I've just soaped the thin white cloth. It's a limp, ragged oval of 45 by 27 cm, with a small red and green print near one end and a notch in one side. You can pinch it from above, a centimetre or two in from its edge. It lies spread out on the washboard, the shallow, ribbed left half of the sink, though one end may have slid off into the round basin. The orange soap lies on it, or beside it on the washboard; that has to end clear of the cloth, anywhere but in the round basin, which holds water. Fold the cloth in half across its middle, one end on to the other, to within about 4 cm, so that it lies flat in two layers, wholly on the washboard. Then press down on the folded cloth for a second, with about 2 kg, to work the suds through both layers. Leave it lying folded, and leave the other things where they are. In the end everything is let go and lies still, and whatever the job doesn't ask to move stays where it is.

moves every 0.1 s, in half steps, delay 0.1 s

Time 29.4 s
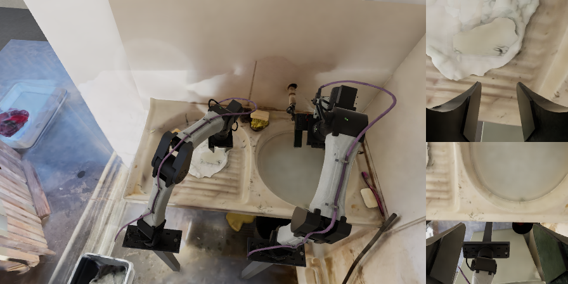C557 R582671358506587549600498491087 L510728390498597526600501503046

L479528532485504499500
L480540521484504501500
L486540515484506501500
L487536519485504501500
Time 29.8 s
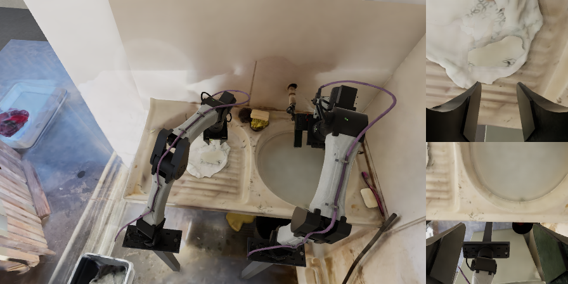C557 R582671358506587549600498491087 L506727396498597526600501502046

L488534521485502499500
L489534518485502499500
L491538511485502499500
L494538508485502499500
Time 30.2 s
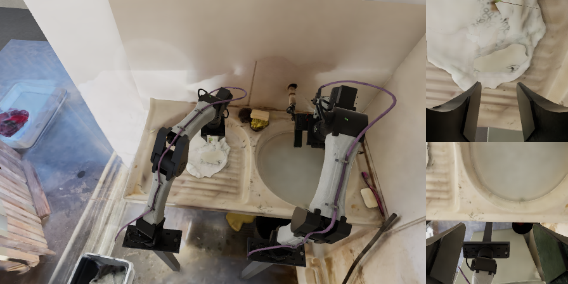C557 R582671358506587549600498491087 L503727400498597526600501502046

L494538508485502499500
L495536510487502498500
L496538508487500498500
L499538503485500499500
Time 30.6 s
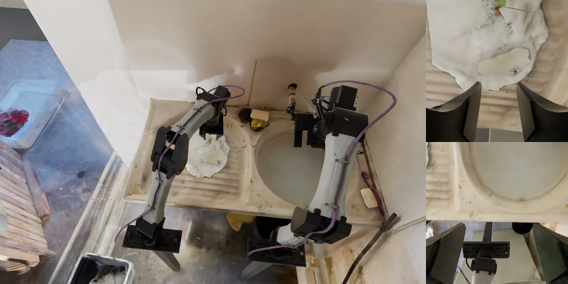C557 R582671358506587549600498491087 L501727402498597526600502501046

L504538499485500499500
L505538496487500498500
L504538494487500498500
L504538494487500498500
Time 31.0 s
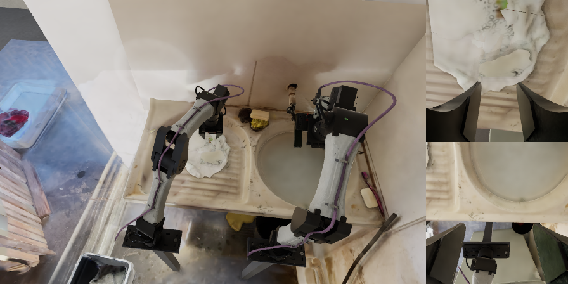C557 R582671358506587549600498491087 L502727403498597525600501501046

L503534495487500500500
L501524497492500501500
L500506500
L501494502
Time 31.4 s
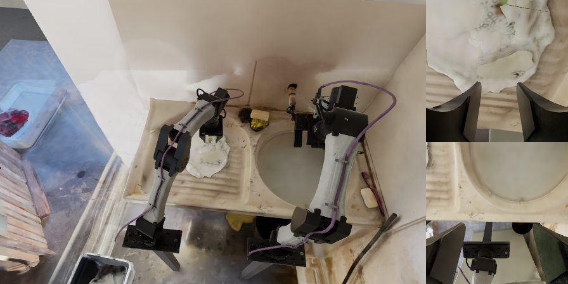C557 R582671358506587549600498491087 L502733402498598519600502501046

L501492502
L500494500
L500498500
hold
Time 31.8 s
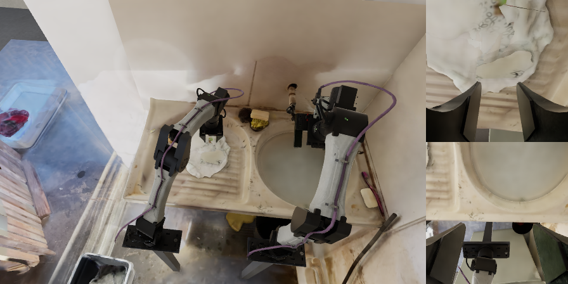C557 R582671358506587549600498491087 L502732402498598520600501501046

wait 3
L501502497498516494532
L504506494496530489532
L506510494494542483520
L508514493494548481500
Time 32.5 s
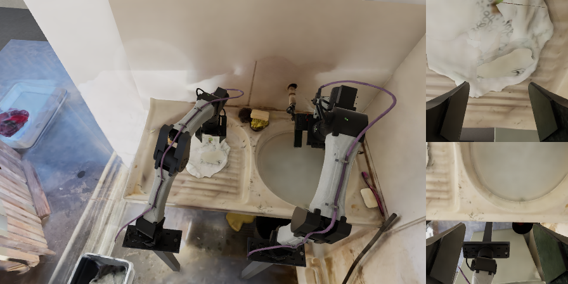C557 R582671358506587549600498491087 L502733401503599516600499491077

L513512496497552478500
L516510497498554475500
L517514494496554476500
L517512494496554474500
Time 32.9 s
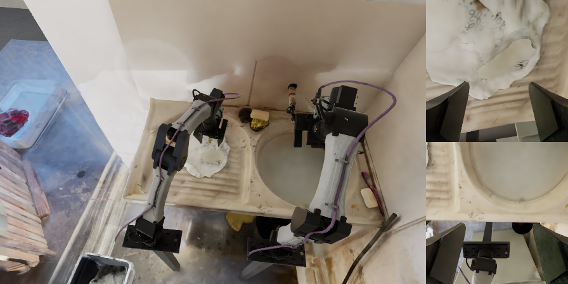C557 R582671358506587549600498491087 L502735400515598510594489468077

L517516494496556474500
L517520494496556474500
L517526493494556475500
L517530494493556477500
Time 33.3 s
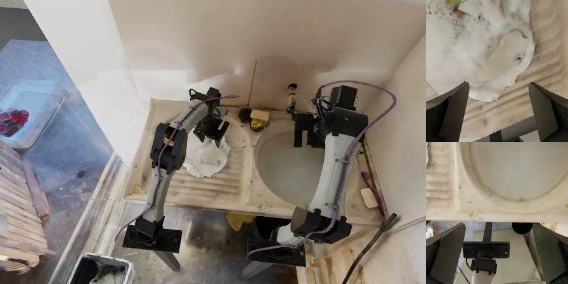C557 R582671358506587549600498491087 L503735399528596503581478446077

L516528491491556478500
L515524487490556476500
L512522479488556477500
L510522478486554477500
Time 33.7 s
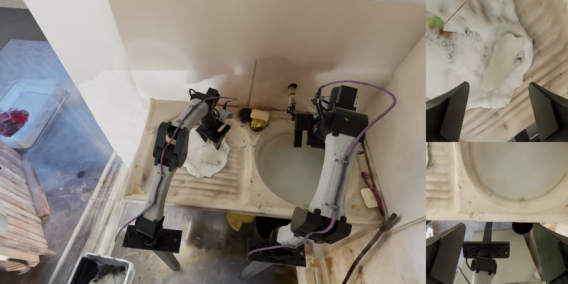C557 R582671358506587549600498491087 L505738400536593493561470427077

L509524476484554478500
L508524474484554478500
L507530470483550480500
L506536467484544482500
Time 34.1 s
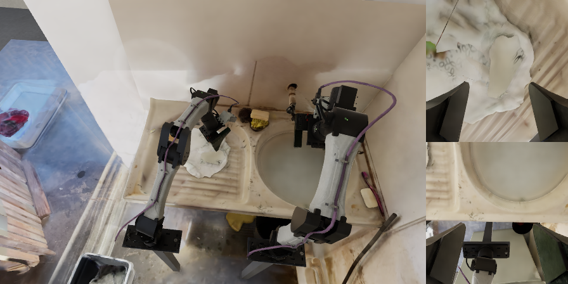C557 R582671358506587549600498491087 L506741400541589481538464415077

L502542468486530488500
L501544470487516492500
L503542476487508494500
L503544478488504495500
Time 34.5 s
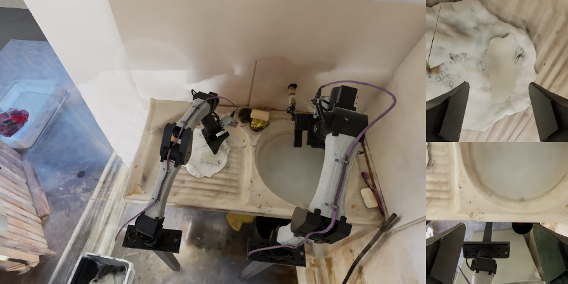C557 R582671358506587549600498491087 L506745398541587473526460412077

L504538486492502494500
L505542488491500497500
L505540488492500496500
L505542490492500496500
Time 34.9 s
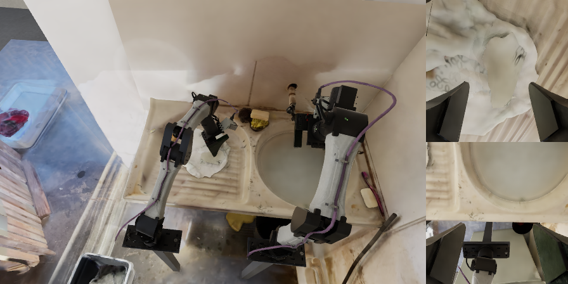C557 R582671358506587549600498491087 L506747397541587472525460412077

L505544488492500496500
L505536490492500496500
L505532488491500497500
L505528488491500497500
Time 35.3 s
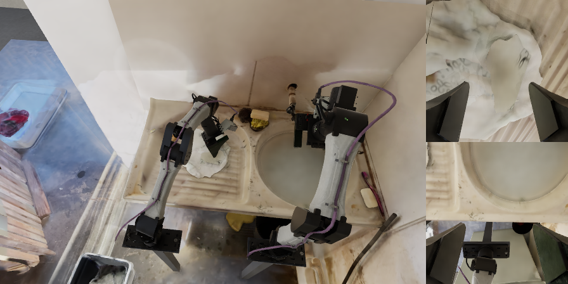C557 R582671358506587549600498491087 L506749397541587472525460412077

L505526488491498497500
L505524488492498496500
L505522488492498496500
L503520489493498498500
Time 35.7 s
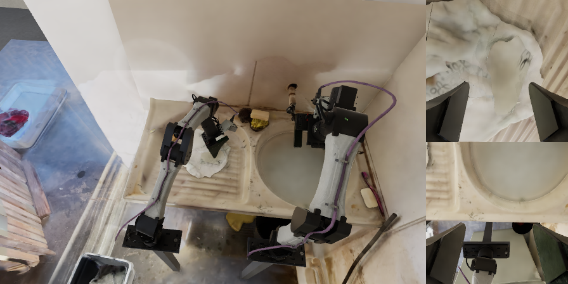C557 R582671358506587549600498491087 L506751397542586471525459412077

L501516491494500500500
L500512494
L500508494
L499504496
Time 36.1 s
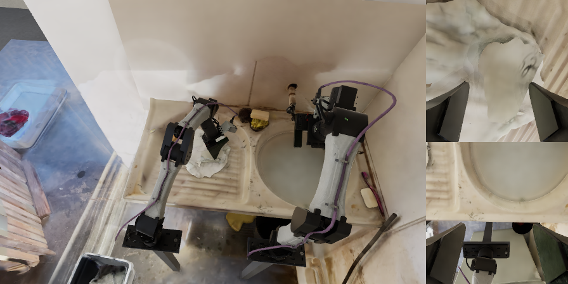C557 R582671358506587549600498491087 L507752396543585470524457413077

L499504496
L499504496
L499502496
L499502496
L499502496
L499502496
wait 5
L499492498506514498500
L500484500511528494500
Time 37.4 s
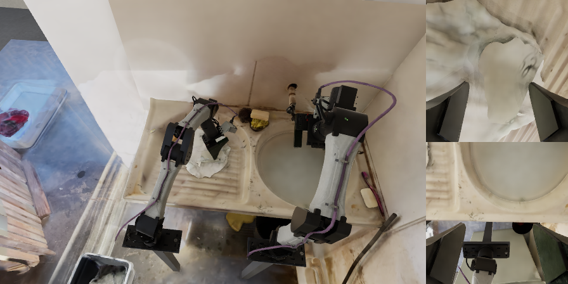C557 R582671358506587549600498491087 L507753396543585470524457413078

L510486505518542492500
L518488511522548491500
L528492516528552489500
L535494518530554490500
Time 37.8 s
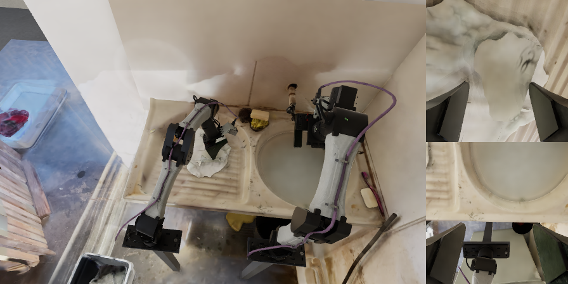C557 R582671358506587549600498491087 L507753397540585466506461408078

L528502514525542492500
L519510513517528494500
L508508504512514498500
L504504499510508499500
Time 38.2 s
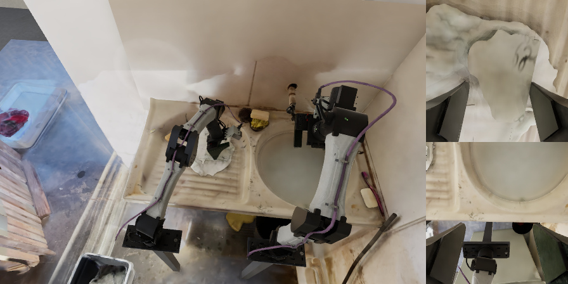C557 R582671358506587549600498491087 L510754397538586466490467406078

L502502487510506499500
L501496479508506499500
L500488473506504500500
L500480468
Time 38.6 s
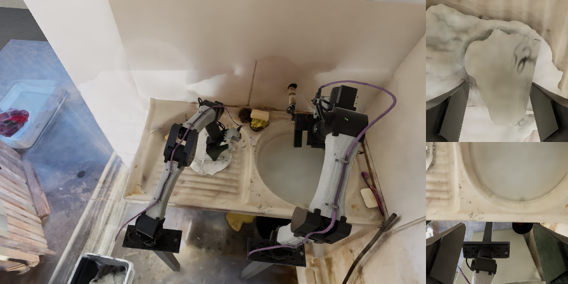C557 R582671358506587549600498491087 L510754396539586469488471405078

L500472466
L500466466
L500462468
L501456470
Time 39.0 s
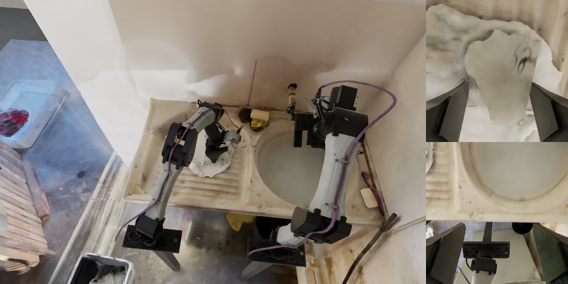C557 R582671358506587549600498491087 L509754392539586467487470405078

L501458479
L504460486
L504462492
L504462492
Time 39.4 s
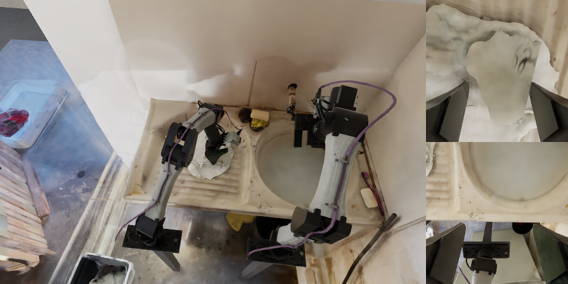C557 R582671358506587549600498491087 L509753391538586466487469406078

L504462492
L504462492
L505464496
L503468503506498500500
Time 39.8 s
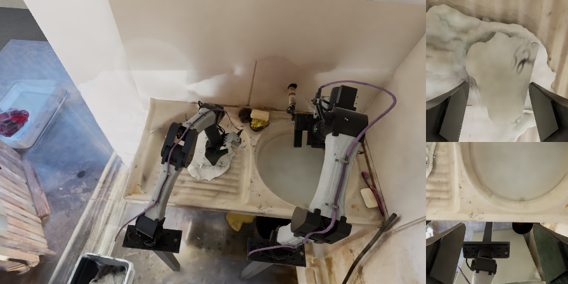C557 R582671358506587549600498491087 L509752388537586466487468406078

L501472508506498500500
L499478511506498498500
L499486511
L499492511
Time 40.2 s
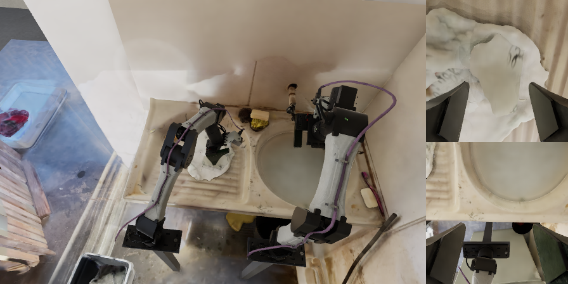C557 R582671358506587549600498491087 L510749388537587467487470406078

L501496508
L501498508
L502498508
L502498508
L504498505
L501500504
